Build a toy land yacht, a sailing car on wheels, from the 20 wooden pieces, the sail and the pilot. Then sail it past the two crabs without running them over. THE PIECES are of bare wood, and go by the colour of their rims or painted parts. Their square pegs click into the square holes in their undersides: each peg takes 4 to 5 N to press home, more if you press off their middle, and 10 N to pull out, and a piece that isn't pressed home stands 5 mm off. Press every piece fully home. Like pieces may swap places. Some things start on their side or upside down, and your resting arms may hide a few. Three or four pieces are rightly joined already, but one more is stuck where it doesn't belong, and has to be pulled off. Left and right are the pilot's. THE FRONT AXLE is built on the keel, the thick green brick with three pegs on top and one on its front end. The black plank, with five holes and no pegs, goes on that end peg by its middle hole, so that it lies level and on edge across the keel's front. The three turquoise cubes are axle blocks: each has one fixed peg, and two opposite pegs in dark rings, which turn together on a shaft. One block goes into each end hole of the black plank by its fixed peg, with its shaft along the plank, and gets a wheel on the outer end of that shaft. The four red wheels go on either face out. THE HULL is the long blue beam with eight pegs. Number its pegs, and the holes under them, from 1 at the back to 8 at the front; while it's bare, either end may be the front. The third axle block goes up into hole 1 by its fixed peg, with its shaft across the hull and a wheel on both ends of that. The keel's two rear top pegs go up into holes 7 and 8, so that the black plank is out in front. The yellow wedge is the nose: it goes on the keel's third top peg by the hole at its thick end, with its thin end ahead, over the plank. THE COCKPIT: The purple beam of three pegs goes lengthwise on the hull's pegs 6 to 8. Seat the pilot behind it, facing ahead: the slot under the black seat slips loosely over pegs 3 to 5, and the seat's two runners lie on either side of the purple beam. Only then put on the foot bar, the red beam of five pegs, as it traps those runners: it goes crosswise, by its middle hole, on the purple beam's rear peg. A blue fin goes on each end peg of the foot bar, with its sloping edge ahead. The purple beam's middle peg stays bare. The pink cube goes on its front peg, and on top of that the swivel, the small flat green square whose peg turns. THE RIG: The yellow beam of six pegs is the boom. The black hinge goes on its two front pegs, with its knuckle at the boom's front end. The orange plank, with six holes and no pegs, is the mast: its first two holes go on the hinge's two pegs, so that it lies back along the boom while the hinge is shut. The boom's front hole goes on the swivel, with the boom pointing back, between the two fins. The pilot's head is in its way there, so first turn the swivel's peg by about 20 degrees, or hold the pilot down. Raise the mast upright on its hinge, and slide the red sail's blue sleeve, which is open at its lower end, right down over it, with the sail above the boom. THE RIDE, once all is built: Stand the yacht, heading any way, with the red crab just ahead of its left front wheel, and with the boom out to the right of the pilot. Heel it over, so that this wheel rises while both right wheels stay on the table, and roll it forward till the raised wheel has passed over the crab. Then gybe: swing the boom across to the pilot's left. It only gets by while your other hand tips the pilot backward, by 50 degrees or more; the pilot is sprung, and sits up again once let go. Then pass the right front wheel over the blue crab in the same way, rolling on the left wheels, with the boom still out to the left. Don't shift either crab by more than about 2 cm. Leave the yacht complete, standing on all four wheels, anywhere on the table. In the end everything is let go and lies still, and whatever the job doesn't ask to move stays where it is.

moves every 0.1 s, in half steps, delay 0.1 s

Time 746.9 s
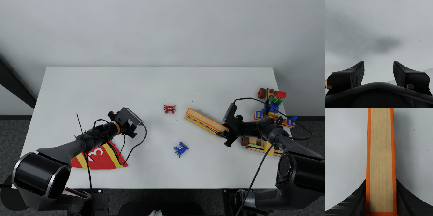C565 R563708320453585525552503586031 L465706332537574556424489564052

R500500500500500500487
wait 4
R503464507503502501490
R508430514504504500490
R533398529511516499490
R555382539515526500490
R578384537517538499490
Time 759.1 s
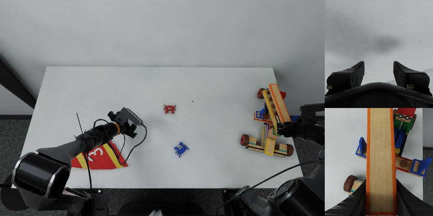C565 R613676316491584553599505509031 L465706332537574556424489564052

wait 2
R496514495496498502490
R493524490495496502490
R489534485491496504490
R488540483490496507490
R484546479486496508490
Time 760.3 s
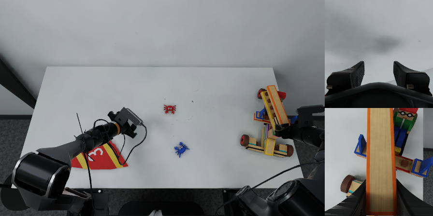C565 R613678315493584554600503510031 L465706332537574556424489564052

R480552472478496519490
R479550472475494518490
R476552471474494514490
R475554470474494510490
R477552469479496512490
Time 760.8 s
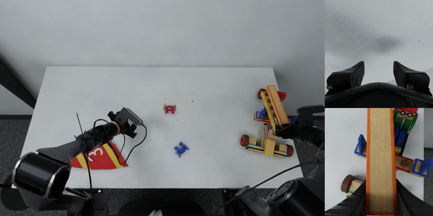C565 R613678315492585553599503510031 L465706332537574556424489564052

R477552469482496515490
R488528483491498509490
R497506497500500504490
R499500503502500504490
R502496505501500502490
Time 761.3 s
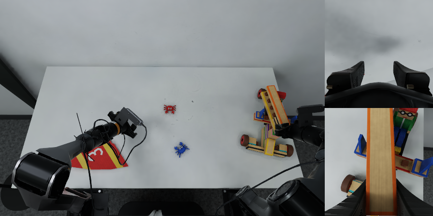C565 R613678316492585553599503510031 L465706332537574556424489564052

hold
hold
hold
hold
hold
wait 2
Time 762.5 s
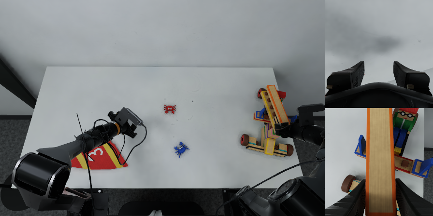C565 R613677316491584553599504510045 L465706332537574556424489564052

R498504496
R498504496
R498504496
R498504496
R498506496
R498504496
R498504496
R498504496
R498504496
R498504496
R498504496
R498504496
R498504496
R498504496
R499504498
R499502498
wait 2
R502472481
R504442465
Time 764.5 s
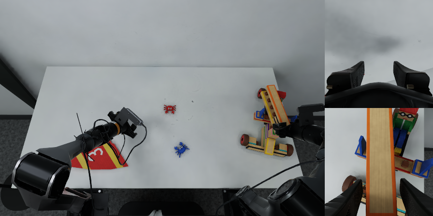C565 R613677316491584553599505509052 L465706332537574556424489564052

R484408474509492496500
R461388491517484490500
R431396514525474487500
R412408529529468487500
R405430532527462488516
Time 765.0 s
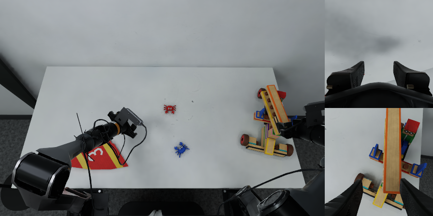C565 R606662313489581558598500519052 L465706332537574556424489564052

R410444528525462488516
R430458521520470491508
R431478514513466490500
R427496509508460490500
R434526504500456485500
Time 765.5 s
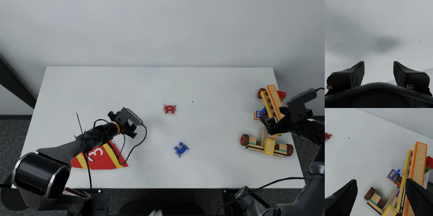C565 R590654316479574563590490542068 L465706332537574556424489564052

R450546501493458484500
R474566496485462481500
R495580494478464477500
R513590490475466474500
R521592488472468473500
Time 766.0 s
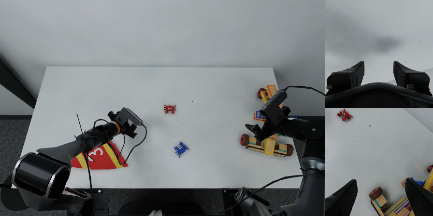C565 R581665315470582548573487567068 L465706332537574556424489564052

R519562494483478481500
R524558491483478481500
R529562487479476479500
R536574482475470474500
R541576479474468472500
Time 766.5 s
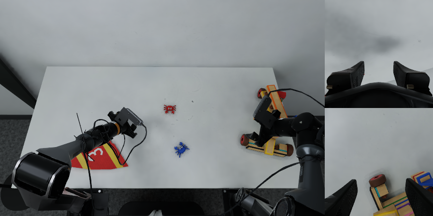C565 R585679311475593528558491581068 L465706332537574556424489564052

R544570480474466472500
R545564479476466471500
R534542487485476481500
R531538490485478482500
R530536493488478483500
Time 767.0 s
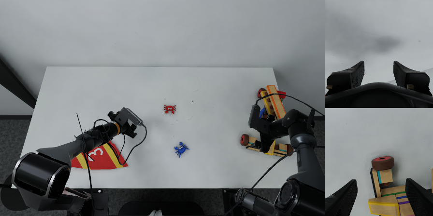C565 R592691307487599508539498592068 L465706332537574556424489564052

R528534494489480485500
R523532496492484488500
R515530500495490494500
R510530502498492496500
R506526504498494496500
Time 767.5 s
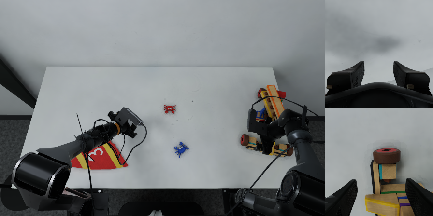C565 R595697305493600500530502595068 L465706332537574556424489564052

R505524502500494496500
R505522502
R505522502
R506520504
R506514504
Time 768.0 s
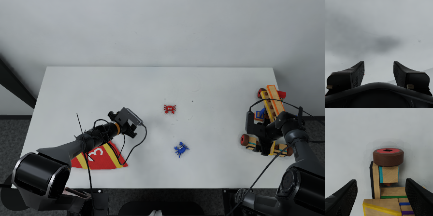C565 R596701305495600500528502596068 L465706332537574556424489564052

R505510502
R503506503
R503506501
R503506503
R503506503
R503504503
R503504503
R503504503
R503504503
R503504503
R503504501
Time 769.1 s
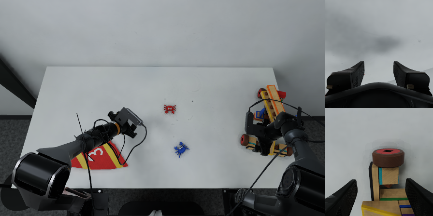C565 R596702305495600500528501596068 L465706332537574556424489564052

hold
hold
hold
hold
R502516504499498498500
R504528505
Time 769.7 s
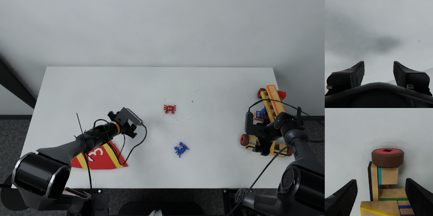C565 R596702305495600500527501596068 L465706332537574556424489564052

R504526505
R503524503
R502522504
R501522502
R501520502
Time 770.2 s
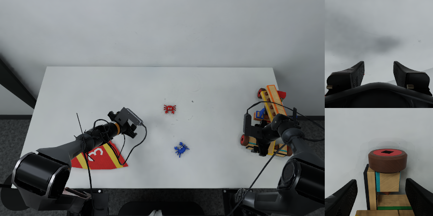C565 R597708306496600500526501596068 L465706332537574556424489564052

R501518502
R498518501
R498516501
R498514501
R501508502
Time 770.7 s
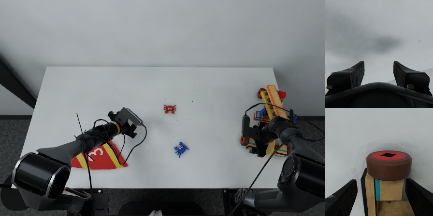C565 R597712306496600500526501597068 L465706332537574556424489564052

hold
hold
hold
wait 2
R498500501502500499464
R498500501502500499464
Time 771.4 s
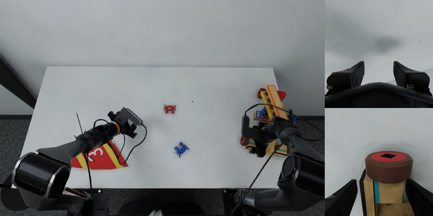C565 R597712306496600500526501597061 L465706332537574556424489564052

R498500501502500499479
R499498498500500500487
R499498498500500500487
R499500498500500500487
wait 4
R502492504
R504484509
R493478510498504501490
R484472509500508500490
R463476501500514500490
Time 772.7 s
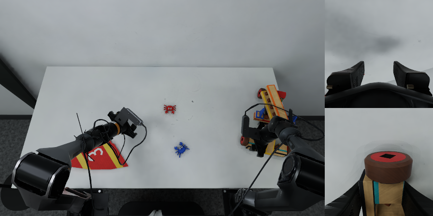C565 R597712306496600499527502596047 L465706332537574556424489564052

R448480491500520500490
R436484485502524499490
R432486485503526501490
R427486494503528501490
R425488504503530501490
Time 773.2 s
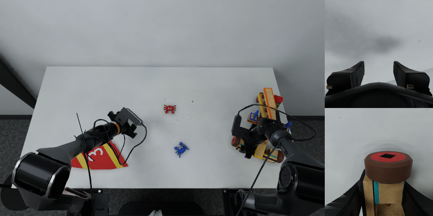C565 R584711304495600498541504591047 L465706332537574556424489564052

R424486521504534500490
R425486534504536500490
R432486553505538502490
R438486570505540502490
R450484584503540503490
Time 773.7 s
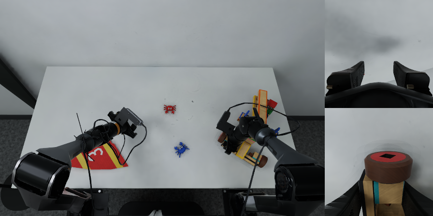C565 R569711308494600500561504579047 L465706332537574556424489564052

R460484591503540501490
R477484565503528501490
R486484566503526501490
R492482574501528502490
R494482564503522501490
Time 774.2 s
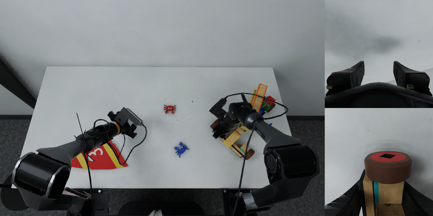C565 R562710323494600501576504565047 L465706332537574556424489564052

R498482563503522501490
R501482561503522501490
R503480565503522501490
R504480547503516501490
R505482540503514501490
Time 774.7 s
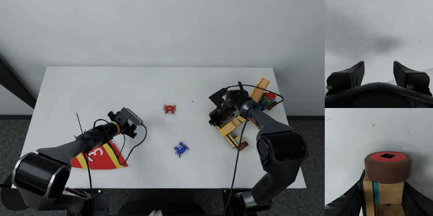C565 R562710335494600502585504553047 L465706332537574556424489564052

R506482537503512501490
R506480537503512501490
R505480535503512501490
R504480529503510501490
R504480529504510500490
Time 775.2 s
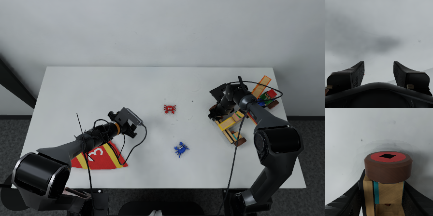C565 R562710340494600502588505548047 L465706332537574556424489564052

R504480527504510500490
R504480529504510500490
R504478527503510501490
R503478521503506501490
R505480515503504501490
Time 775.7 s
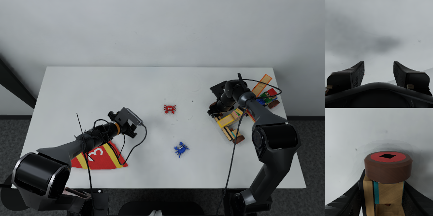C565 R562710343494600502590505544047 L465706332537574556424489564052

R503480512
R503480512504504500490
R503480512504504500490
R503480512504504500490
R503480512
R503480512
R504482509
R503484507
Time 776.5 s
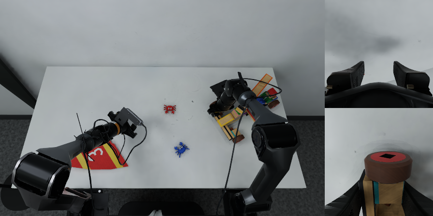C565 R562710344494600502590505543047 L465706332537574556424489564052

R502488505
R502488504
R502488504
R502488504
R502488504
R502488504
R502488504
R502490504
R502492504
R502494504
R501496502
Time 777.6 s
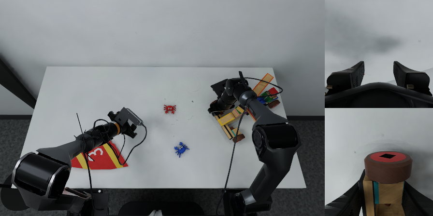C565 R562708345494600503590504542047 L465706332537574556424489564052

R501496502
R501496502
R501496502
R501496502
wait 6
R502502499503500497490
R503504497506500493490
R502512495504500494490
R504518494503498492490
R501518497504496494490
R499518498502496495490
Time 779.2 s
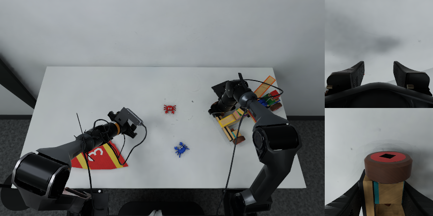C565 R564710343496600503592502540047 L465706332537574556424489564052

R498520496499496494490
R498522495499496494490
R499522494499496494490
R500520496
R501516497
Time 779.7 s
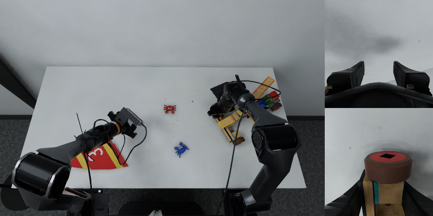C565 R563711343499600504592500540047 L465706332537574556424489564052

R499514498499496498522
R499514498499496498522
R497514499499496498515
R496518495
R496518495
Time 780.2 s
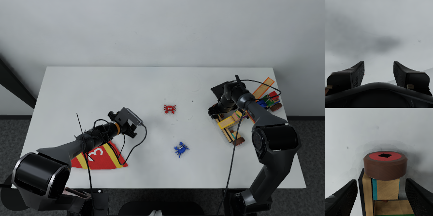C565 R564711343500600505591498541068 L465706332537574556424489564052

R495518494
R493518494
R493520494
R495520494
R495520494
R495520494
R493520494
R495520494
R495518494
R495518494
R495520494
R495520494
R495518494
R495520494
R495520494
R495518494
R495518494
R495520494
R495520494
R495518494
R495518494
R495520494
R495520494
R495518494
R495518494
R495520494
R495520494
R492486493
R492452493
R474430496506490499500
R458424499515482500500
R439442501524474500500
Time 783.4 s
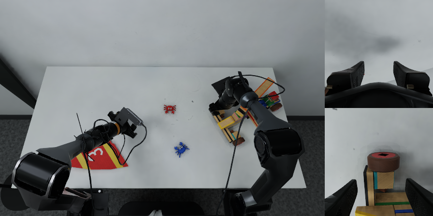C565 R562701344500600509590496543068 L465706332537574556424489564052

R432458505530470499500
R428468506533468500500
R428472506536468501500
R427468505537470503500
R427466503537470505500
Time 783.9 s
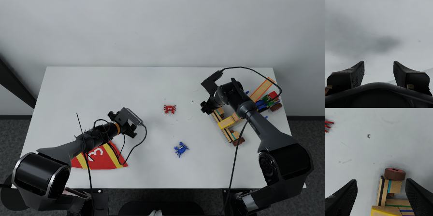C565 R549689345495594533581484557068 L465706332537574556424489564052

R427462498536472508500
R425460495537474509500
R427456489537474514500
R428454487538476516500
R431450483537476518500
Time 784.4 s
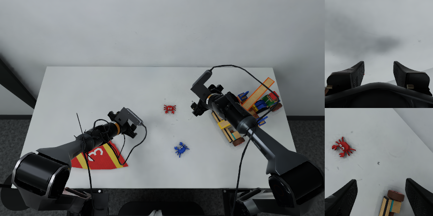C565 R536678343482581556570471565068 L465706332537574556424489564052

R433448478538478520500
R437446472537478523500
R439446468534478526500
R444446464532478527500
R449444460531478530500
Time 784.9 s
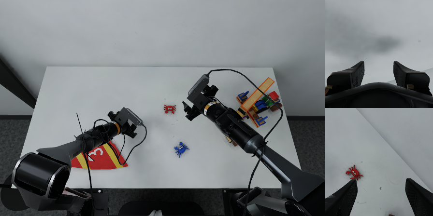C565 R525664338462559571565463566068 L465706332537574556424489564052

R456446456528480533500
R461446452527480536500
R470450448525480539500
R478452446521480541500
R489460443515482544500
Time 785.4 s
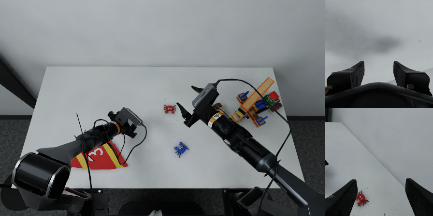C565 R519650329442531575566464566068 L465706332537574556424489564052

R500466443512482545500
R522486446503484545500
R537504450495486546500
R547534463484492538500
R553554476477496530500
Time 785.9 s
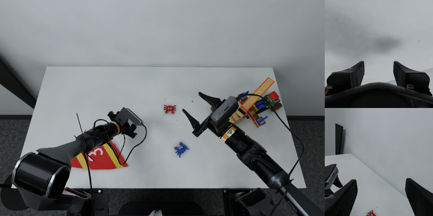C565 R525644319431506572569479569068 L465706332537574556424489564052

R538550487480498518500
R539556493477502513500
R544562500475506507500
R547568503472508506500
R549574502471510504500
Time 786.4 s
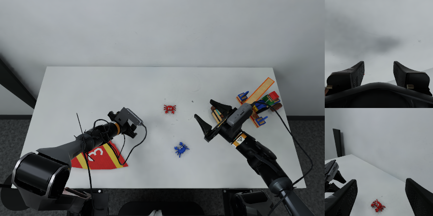C565 R536652318433508574574495567068 L465706332537574556424489564052

R550578504472512502500
R553584505470514501500
R534566502477508502500
R535568499474508501500
R540574497473510499500
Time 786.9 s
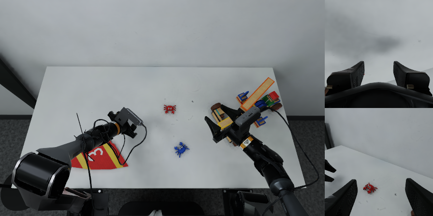C565 R546661319441518579580501560068 L465706332537574556424489564052

R551584496469512499500
R535568495474508501500
R535568491475508498500
R541574488474508496500
R551584486470512496500
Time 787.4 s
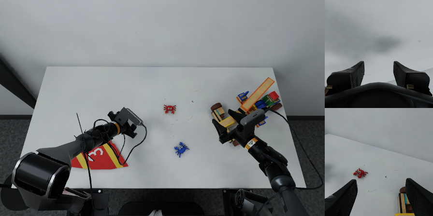C565 R556671320450531581585504552068 L465706332537574556424489564052

R532568488476508500500
R532568483477506497500
R541574479473508495500
R552584474469510490500
R534568478475506494500
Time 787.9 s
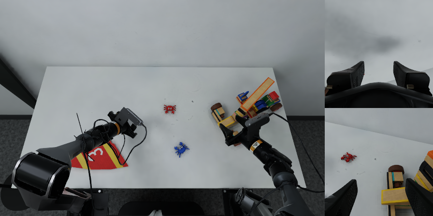C565 R566682319458545579589504545068 L465706332537574556424489564052

R532568474477504493500
R531568471477504493500
R532566470477502493500
R526562470479502492500
R514546478483500497500
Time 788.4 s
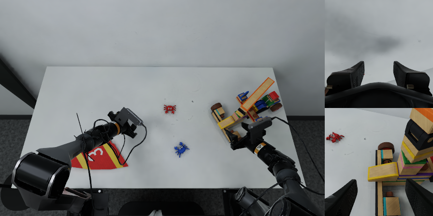C565 R574691316465557574591502541068 L465706332537574556424489564052

R508542479486500498500
R508540479487500500500
R508538479487500500500
R505538478487500501500
R503536479487500501500
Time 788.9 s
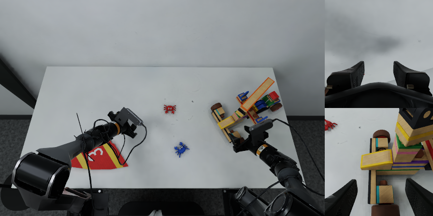C565 R577695314469562572591499541068 L465706332537574556424489564052

R502536479487500501500
R502536479486500502500
R500534480488500503500
R496530482489500505500
R493524485491500504500
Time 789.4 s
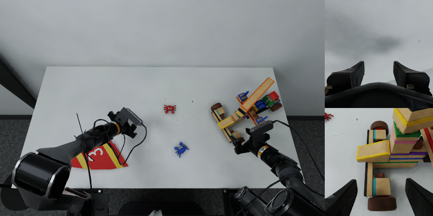C565 R579698313470566569591498541068 L465706332537574556424489564052

R492522486492500506500
R492522486492500506500
R490522487492500506500
R490520487493500508500
R491520489493500508500
R491520489493500508500
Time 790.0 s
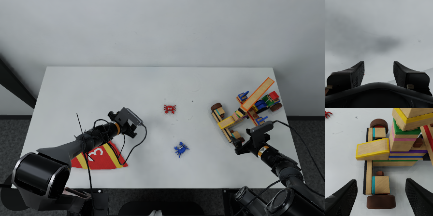C565 R580698312471566569591498541068 L465706332537574556424489564052

R488520488493500508500
R489520490493500508500
R489518490493500508500
R489518490494500507500
R489518490494500507500
R489518490494500507500
R489518490493500508500
R489518490493502508500
R489518490493502508500
R489518490493500508500
R489518490494502507500
R489518490494502507500
R489518490493500508500
R489518490493500508500
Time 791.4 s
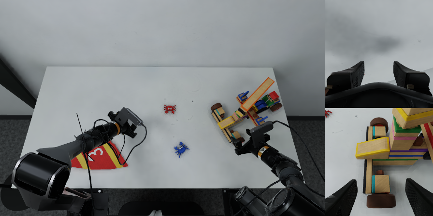C565 R580699312471567569591498541068 L465706332537574556424489564052

R489518490494500507500
R490516492494500507500
R489516490494500507500
R489518490494502507500
R490516492494502507500
R489518490494500507500
R489518490494500507500
R489516490494500507500
R489516490493502508500
R489516490493502510500
R486522489492502510500
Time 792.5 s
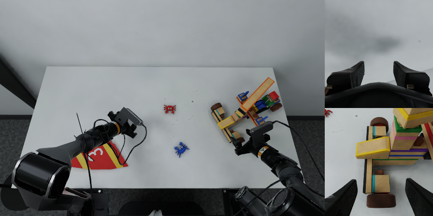C565 R580699312471567568591497541068 L465706332537574556424489564052

R483526486491502513500
R483526486491502513500
R483522488492502512500
R486518489493502510500
R486518489493500510500
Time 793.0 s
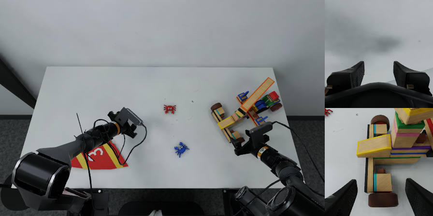C565 R580700312470567568591499541068 L465706332537574556424489564052

R486518489493500510500
R486518489493500510500
R486518489493500510500
R487518491493500510500
R487516491493500510500
R487516491495500509500
R487516491495500509500
R487516491495500509500
R484516490493500510500
